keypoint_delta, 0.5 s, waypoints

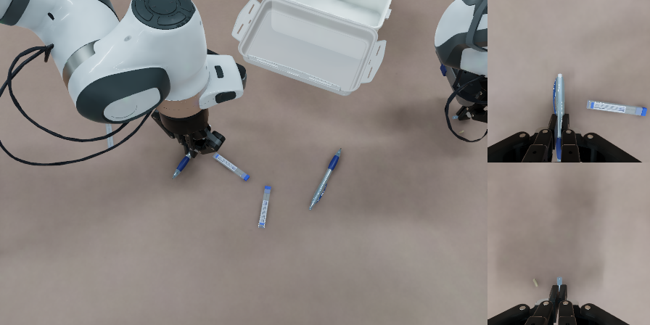R 422 780 476, -1 100 0, -18 0 98, 5. L -82 773 395, 1 100 0, 86 -1 -51, 8. Camera 799, 1 90 43, 100 -1 0

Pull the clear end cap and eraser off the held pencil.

R499500500501500504503500495 L504509504490500508504499499
